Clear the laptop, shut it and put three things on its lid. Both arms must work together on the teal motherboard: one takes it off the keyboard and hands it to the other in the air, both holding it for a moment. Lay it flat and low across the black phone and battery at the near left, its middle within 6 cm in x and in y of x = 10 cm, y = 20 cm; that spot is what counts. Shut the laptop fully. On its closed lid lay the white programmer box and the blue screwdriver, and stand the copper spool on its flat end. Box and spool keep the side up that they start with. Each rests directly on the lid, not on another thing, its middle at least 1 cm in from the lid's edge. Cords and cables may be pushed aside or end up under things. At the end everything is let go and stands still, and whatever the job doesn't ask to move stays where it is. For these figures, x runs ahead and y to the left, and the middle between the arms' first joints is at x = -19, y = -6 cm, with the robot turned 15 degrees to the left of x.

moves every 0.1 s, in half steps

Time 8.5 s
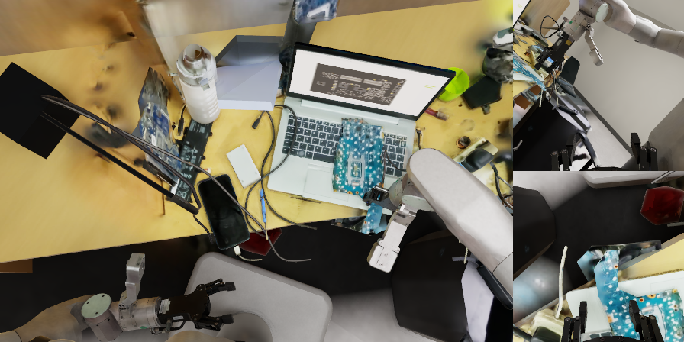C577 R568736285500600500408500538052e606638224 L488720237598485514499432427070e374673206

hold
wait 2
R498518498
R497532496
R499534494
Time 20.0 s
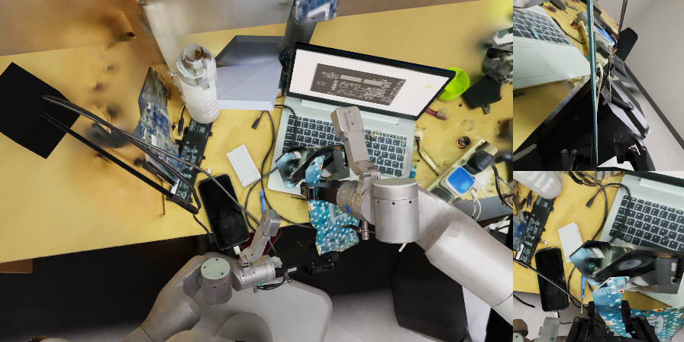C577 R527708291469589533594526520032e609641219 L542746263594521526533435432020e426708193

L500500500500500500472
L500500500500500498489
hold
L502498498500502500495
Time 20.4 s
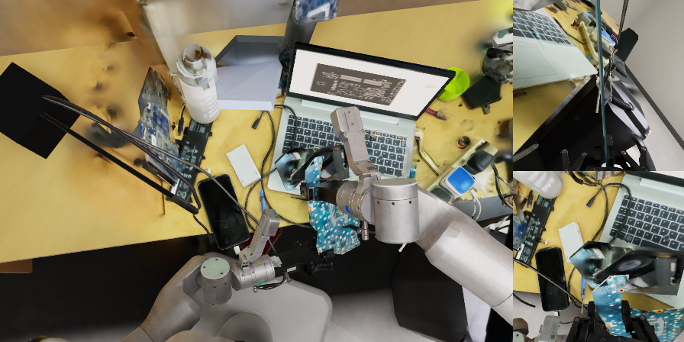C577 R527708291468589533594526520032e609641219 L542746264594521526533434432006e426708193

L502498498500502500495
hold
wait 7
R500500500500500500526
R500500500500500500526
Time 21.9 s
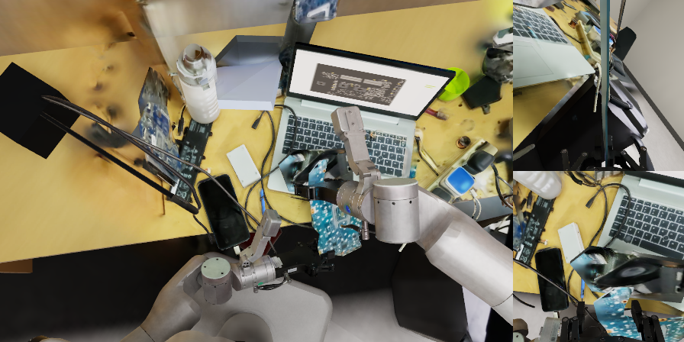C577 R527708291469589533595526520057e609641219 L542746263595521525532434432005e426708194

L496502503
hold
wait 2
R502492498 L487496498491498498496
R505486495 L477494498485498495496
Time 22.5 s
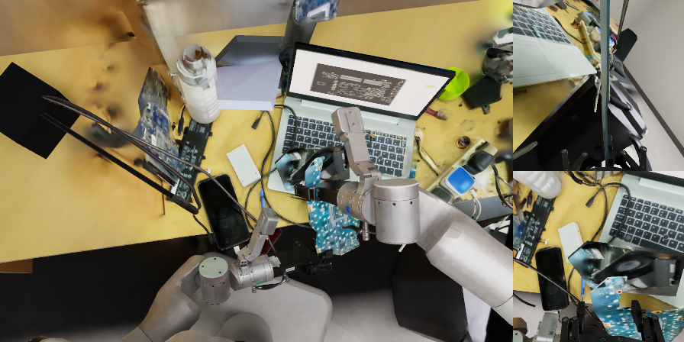C577 R528708291469589533595526519057e609641219 L541745263595520525532431435005e425708193

R507480494 L473492495482498493496
R507480493 L471492496482498493496e466494505
R507486503502502500500 L471492496482500493496e463494510
R506492511504504497500 L472496493485502495496
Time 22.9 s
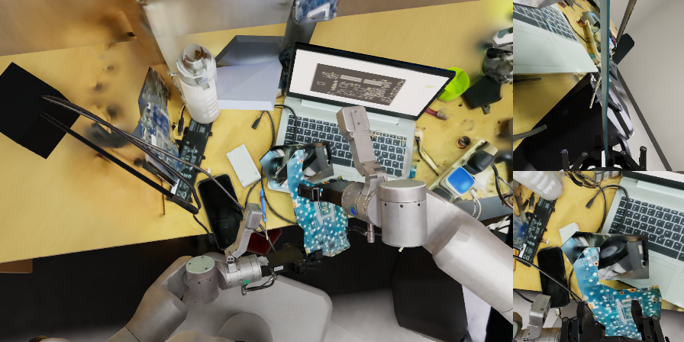C577 R529705290469589534595525519057e610639218 L535744263595519523529422445005e420707193

R505496513504506497500 L474492495482500493496
R503496514504506497500e497512505 L473492495482498493496
R501502514504506497500e494518509 L471492496482498493496
R497508515504506497500 L471492496483500495496e475490497
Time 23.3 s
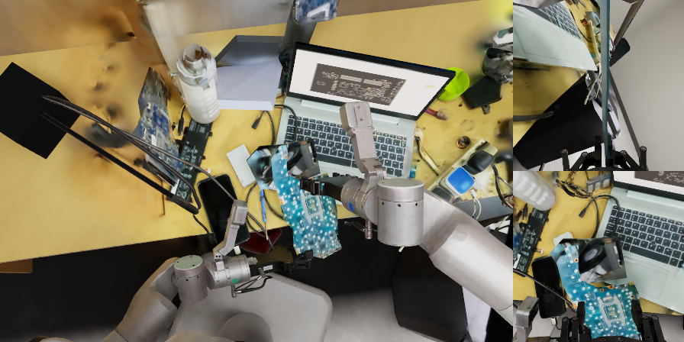C577 R530704294473589538596522515057e609641219 L529742262596517522525414456005e418705191

R497512517502506498500 L471492496483500495496e473490499
R498512519502504498500 L473492495483500495496
R500514518501506496500 L473494495482498493496
R499514516503506495500 L471494496482498493496
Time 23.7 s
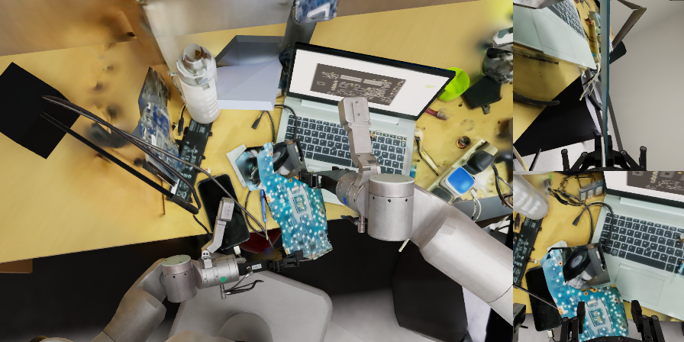C577 R530706297477588541597520511057e607642222 L524740262597515521522408468005e414703190

R497512515504504497500e492524510 L470494494480498494496
R499514515502504498500e492528510 L473492495482498493496
R497514513500504500500 L473494495482500493496
R496512511500504498500 L471494496482500493496
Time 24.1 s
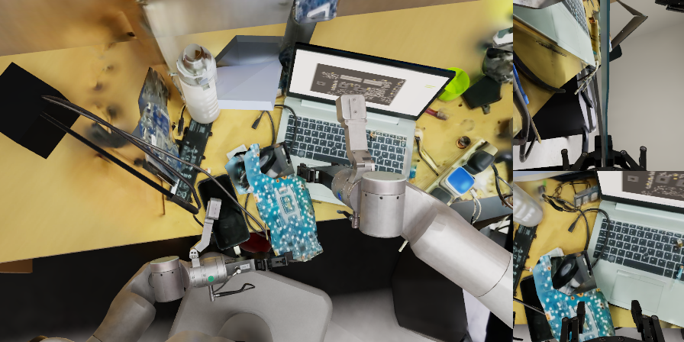C577 R530708300480588543598518508057e606646224 L518739261597513520517403481005e412701187

R498508513502504498500 L469494498482498493496
R498508511502504498500 L473494497483498495496
R500510510502504498500 L474496495485500495496
R498510513502504498500 L473496495487500495496
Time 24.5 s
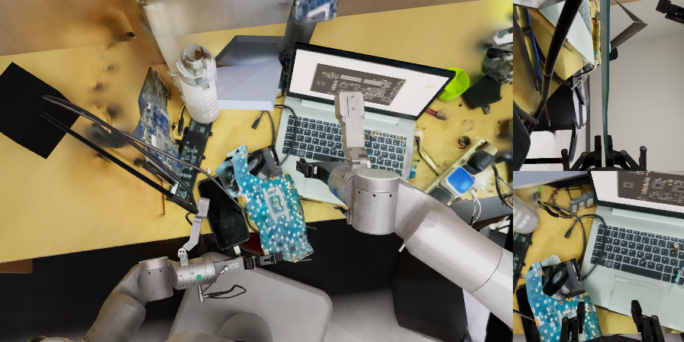C577 R530709303483587545599516506057e604647225 L513737260598511519513401493005e411700186

R498510513 L471498496487498495496
R498510513502504498500 L469500496485498497496
R499508506e495516503 L481500496491500498496
R499510504e495516503 L481500498
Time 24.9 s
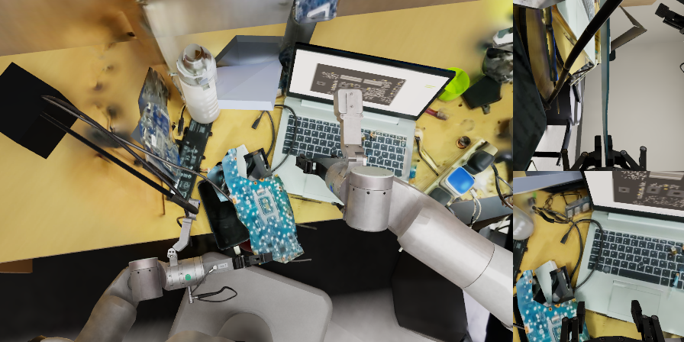C577 R530710305486587547599515503057e603648227 L508737260598510519511401500005e409698184

R498510509502502500500 L474500495
R498510511502504498500 L468502494
R496512511502504498500 L470502494
R498512511502504498500 L471500496
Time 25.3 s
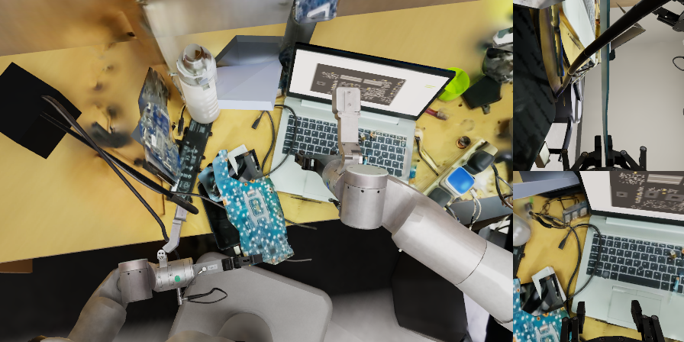C577 R530711308488586549599513501057e602650228 L502737259598510519511401500005e405696184

R498510509 L475500497e475486505
R498510509500504498500 L475502497e473486506
R498512511502504498500 L474502493
R498512511502504498500 L470506494
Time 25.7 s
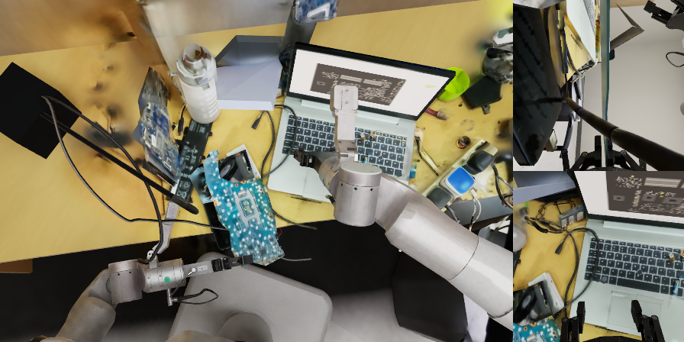C577 R530713310491586550599512498057e600651230 L497737258598510519510401500005e401693185

R498512511502504498500 L468506494
R498512513502504498500 L468506494
R498512509 L474506495
R498510509502504498469 L477508497
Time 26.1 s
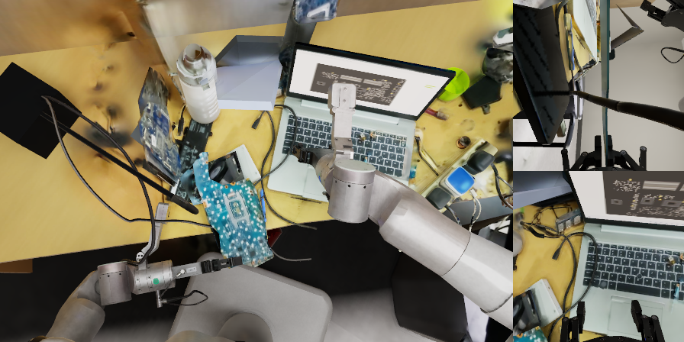C577 R530714312493585552599510496052e598652231 L492738258598510519510401500005e398691185

R498510509502504498469 L477508497
R497512507500502498479 L477510497
R499510506500502500494 L479510496
R499508506502502500500 L481508498
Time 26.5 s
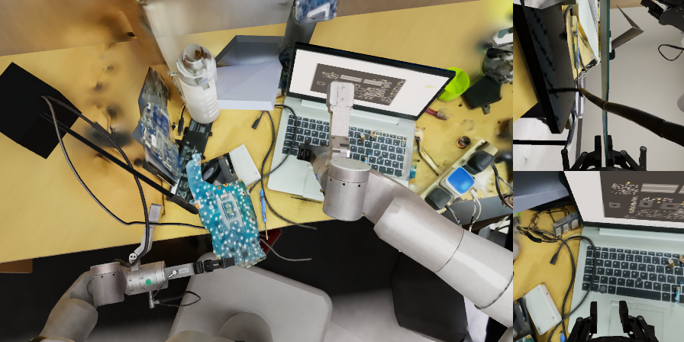C577 R530716314495585553599510494027e597652233 L488739257598510519510401500005e396690185

R497508505 L483508497
R497508505500502498500e494490509 L485508497
R498506502e496488509 L489506498
R499502504 L494508499
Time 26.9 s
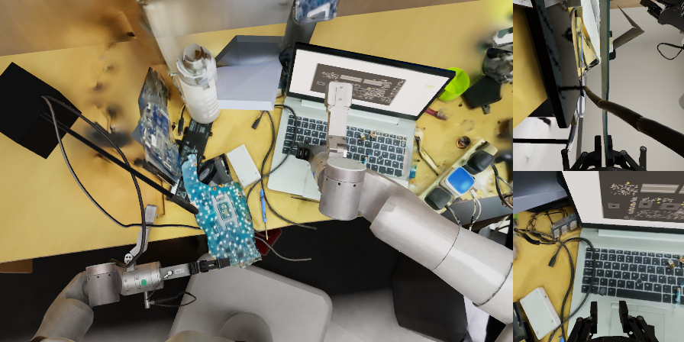C577 R529717314497585553599509493026e596651234 L485740257598510519510401500005e394689186

R499504504 L494510499
R499506504 L494510499
R499506504 L496508499
R499506504 L498508498
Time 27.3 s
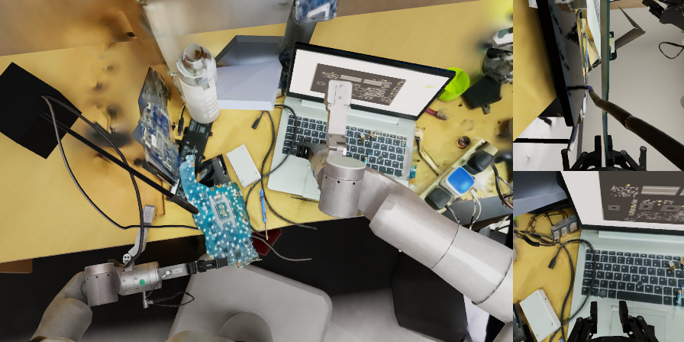C577 R529717315497584553599509493026e596651234 L484741257598510519511401500005e394689186

R498506502 L498510498
R498506502500500498500 L498510498
R498506502 L498510498
R498506502 L498508498
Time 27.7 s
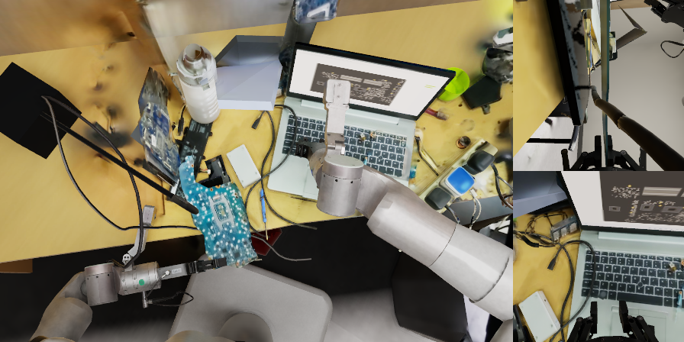C577 R529717316497584553599508492026e595652235 L483743257598510519511401500005e394689187

R498506502 L498508498
R498506502 L498510498
R498506502 L498510498
R498506502 L498508498
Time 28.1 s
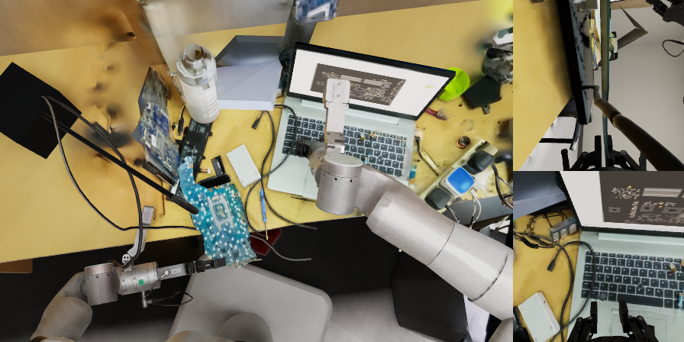C577 R529718317497584554599508492026e595652235 L483745257598510519511401500005e394690188

R498504500e499492504 L500504498
R500504498e499490504
hold
hold
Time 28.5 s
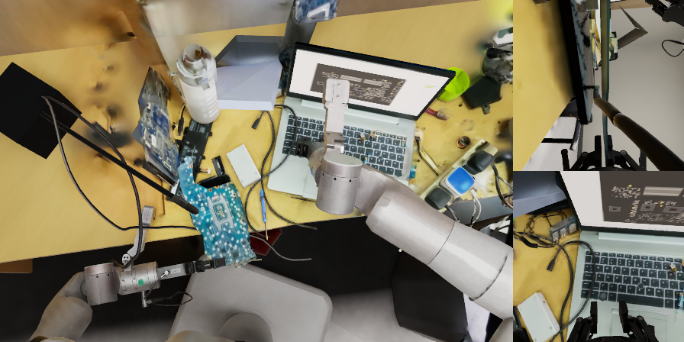C577 R529718317497585553599508492026e595651236 L483745257598510519510401500005e394690188

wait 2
R499504504502502500500
R498508509
R498510511 L500502500498500500530
R498510511500502498500 L500502500498500500530
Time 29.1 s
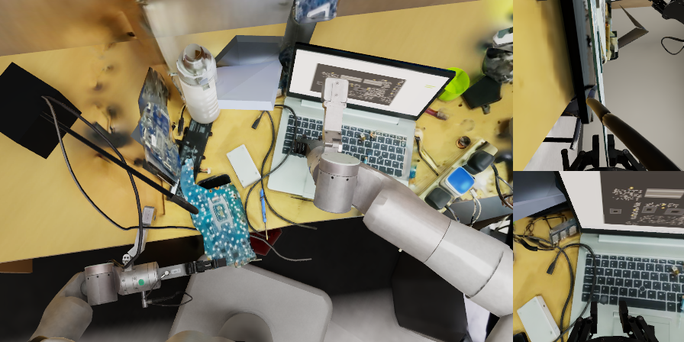C577 R529719318498584554599508491026e593651236 L483745257598511519511401500019e394690188

R498512511 L496500499500500500523
R498512511 L492498500500500500506
R498512511 L481498498
R498512511500502498500 L473496495
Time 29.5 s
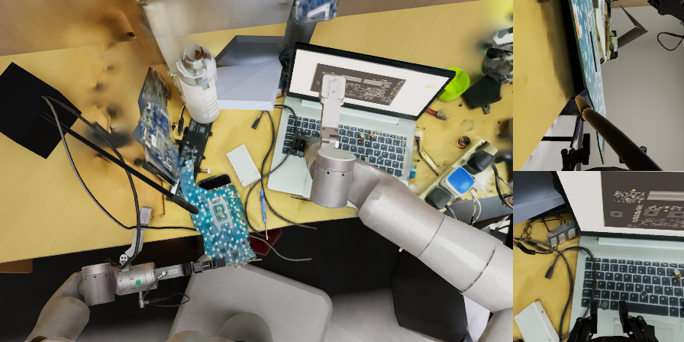C577 R528721321499584554599507491026e592652238 L481745257598510518510401500033e393689188

R498512509 L468496494
R498512509502502498500 L469496496
R498512511 L469496496
R496514509 L469496496
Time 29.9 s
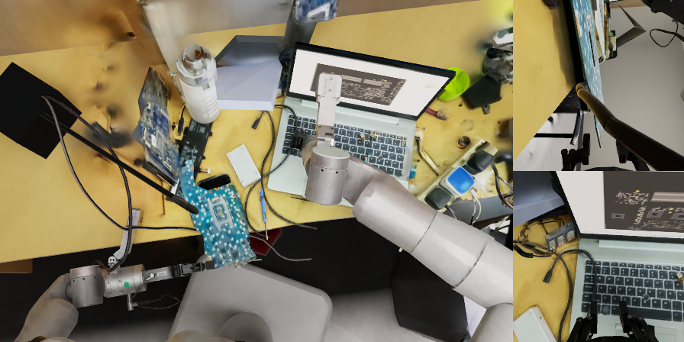C577 R528723322501584555599506490026e590653239 L475744255598510518510401500033e390686187

R499508506 L479498498
R499508506500502498500 L485498489
R498510509 L488494480498498500500
R496512509 L487494474
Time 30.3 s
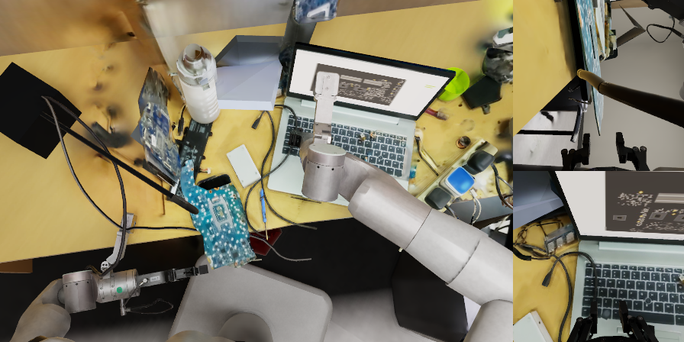C577 R527725324502584555599505489026e588654240 L472743252598511519511401501033e388683186

R498512509502502500500 L487492474496500501500
R500512510 L486494472
R498514509 L487492474496500501500
R497510507500502498500 L490496480
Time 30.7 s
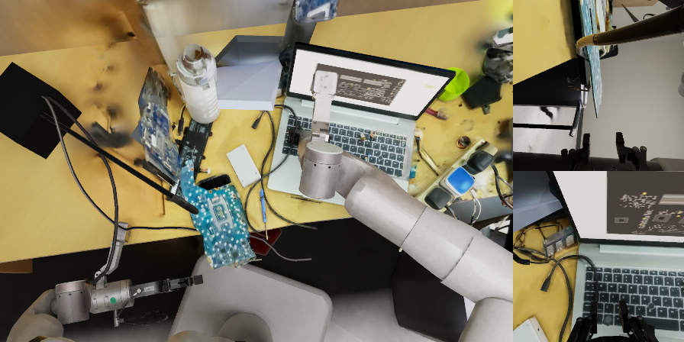C577 R527727326502583555599505488026e586655241 L470742247598512518511401503033e387678183

R497510507 L490494480496498501500
R498510509 L487494476
R498512511502502498500 L487494474
R498512511 L487494474496500501500
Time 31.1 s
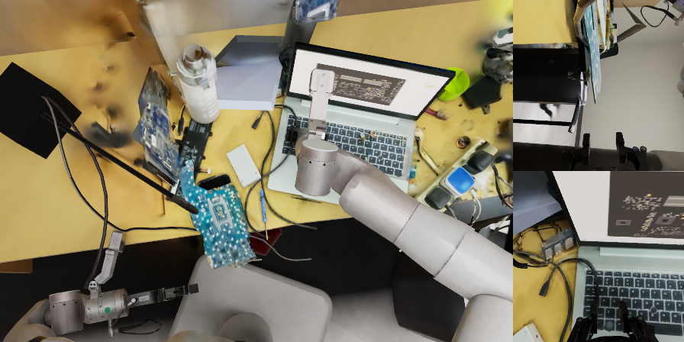C577 R527729328504583556599504487026e584656242 L467741242597512519511401505033e386674181

R496514509 L487494474
R498514509 L487492474496500501500
R497510507500502498500 L490494480
R497510507e487494509 L490496480494498501500
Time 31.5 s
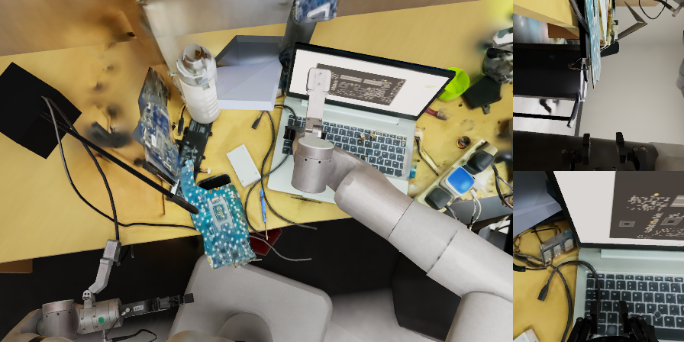C577 R526731329505583555599503487026e582656243 L465740238597513518512401508033e385670179

R498510509 L489496476490498500500
R500508512502502498500 L489494474485496499500
R498508513 L491494475487496498500
R497508507 L493496483492498500500
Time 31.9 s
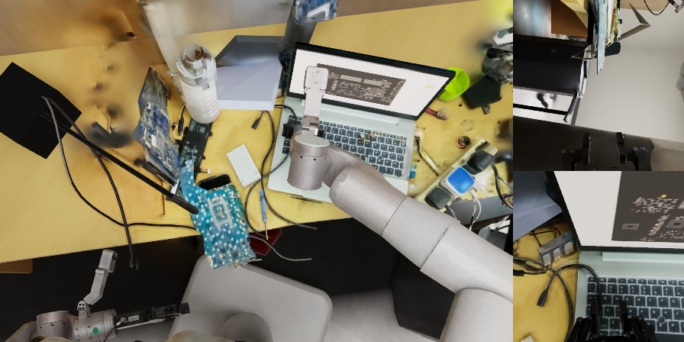C577 R525733331506583556599502486026e580656245 L463739233597514519511402516033e385666176

R499508504 L493496487483496497500
R499508506 L493496485475492497500
R499508506 L495498485479494498500
R499508506502502498500 L495498487479494496500
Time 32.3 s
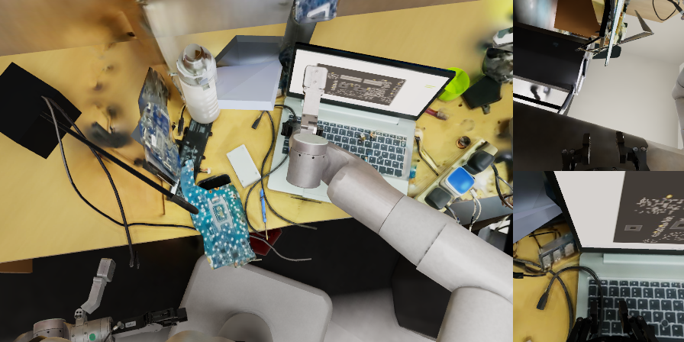C577 R525734332507583556599502486026e579657245 L462739230597515520508405531033e385664174

R499508506 L496498489477494497500
R497508505 L495500487477494498500
R499508506 L495498487477494497500
R499508504 L496496489479494496500e489484506
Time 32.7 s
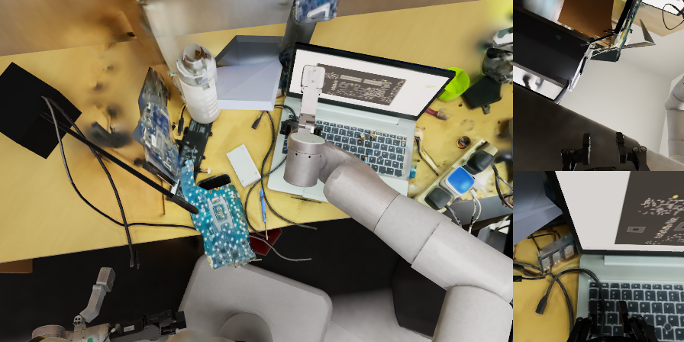C577 R525735333507582556599501485026e577657246 L462739227596516522504411546033e386662173

R499506504 L496500491481496498500e482482512
R499506504 L499502484484498499500
R499506504500502498500 L499500486485498497500
R501506504 L498498488483496497500e484484513
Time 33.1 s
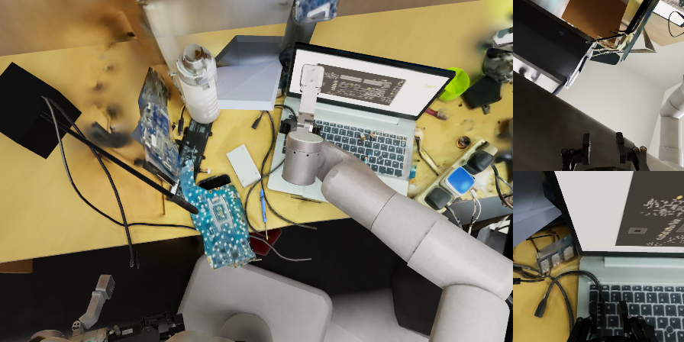C577 R525736334508582556599501484026e576658246 L461739226596517523501417556033e384660174

R498506502 L498500490484496499500e478482521
R498506502 L499500484484500499500
R498506502 L500496488485498497500
R499506504 L500496490485496497500
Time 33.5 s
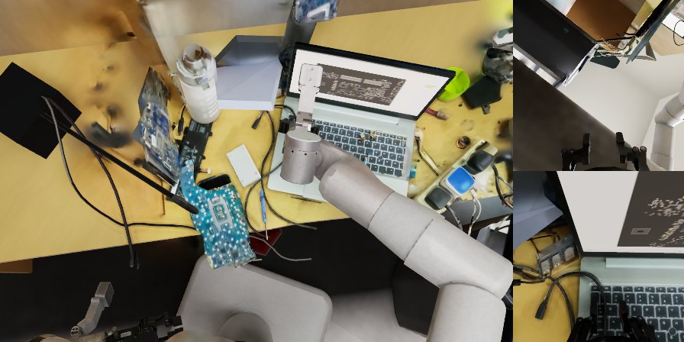C577 R524737335508582556599501484026e575658247 L460739224596518523499424565033e381657177

R501506504 L500498490485496497500e478486525
R501506504 L500498490485496497500e474484532
R501506504502502498500 L499498484483500497500
R498504502 L499500486485498499500
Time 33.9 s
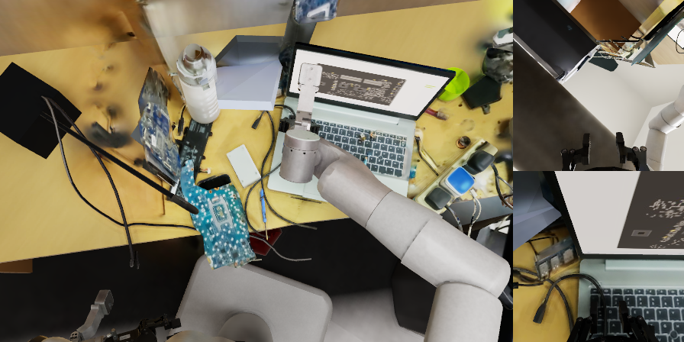C577 R524738336509582556599500484026e574659247 L460739222595519524496431573033e378655181

L500498492492500500500
L501498496e491496514
Le491498514
hold
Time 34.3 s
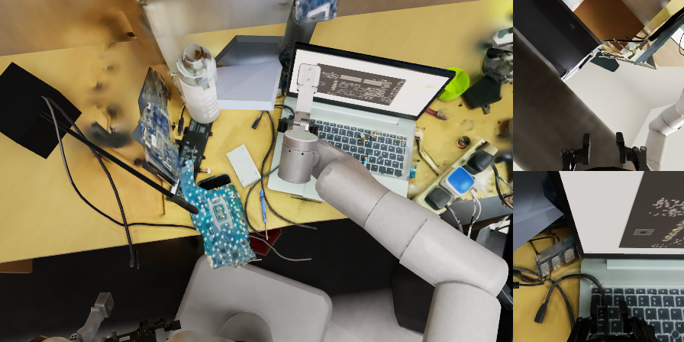C577 R524738336509582557599500483026e573659247 L460739221595520523496433574033e377654182

hold
hold
R500516500
R500530500
R498536498
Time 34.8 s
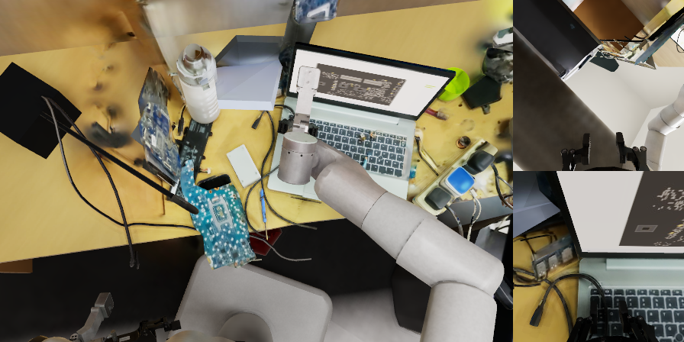C577 R524741336510582557599500483026e572660247 L460739221595520523496433574033e377654182

R498532498
R498518498
R500512498
R498510500
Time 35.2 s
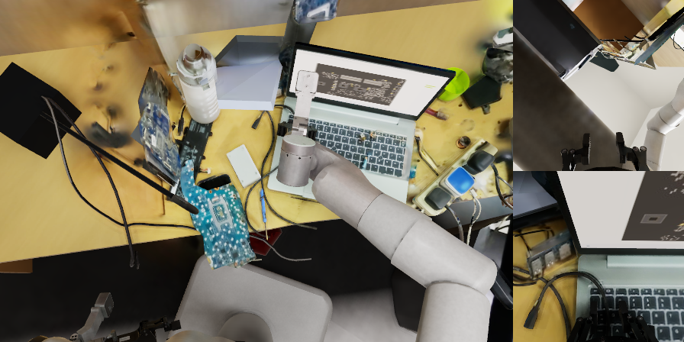C577 R524745336510582557599500483026e571662247 L460739221595520523496433574033e377654182

R498510500500500500488
R498506500500498500488e499514494
R500504500500498500478e501514494
R502506498498502502484
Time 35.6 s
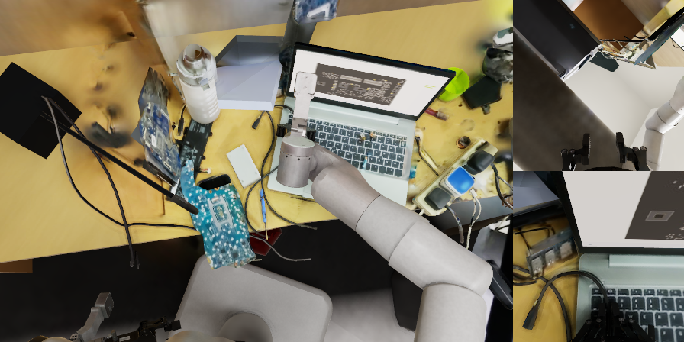C577 R524746336509582557599500484005e571664246 L460739221595520523496433574033e377654182

R502502500498502502493
hold
R502486500
R502472500
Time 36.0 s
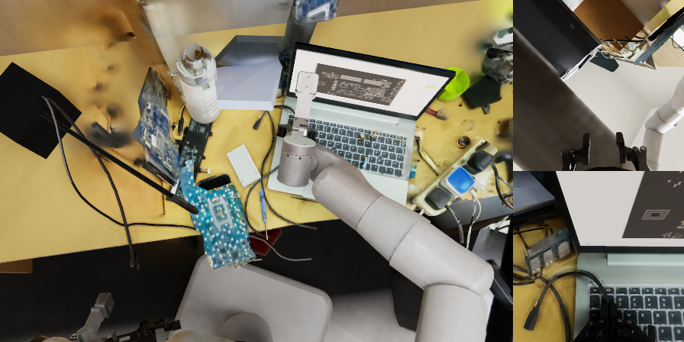C577 R524745335509582556599500483003e571664246 L460739221595520523496433574033e377654182

R498476502
R498490502
hold
hold
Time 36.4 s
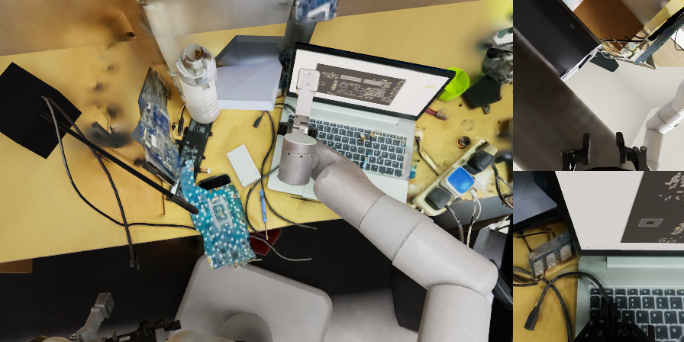C577 R524743336509582556599500483003e572663246 L460739221595520523496433574033e377654182

R478496504505498513498
R459492510508496527498
R451496512509496533498
R451498512511496533498
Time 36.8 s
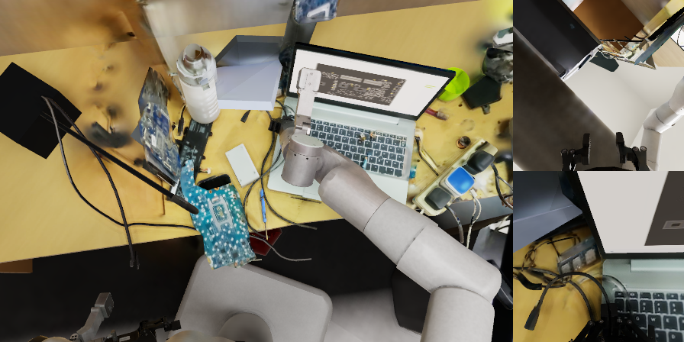C577 R515742338493579561597520487003e574665244 L460739221595520523496433574033e377654182

R453506508508496531498
R458512506507496525498
R469512506506498519498e493532487
R478510504503500514498e492526489
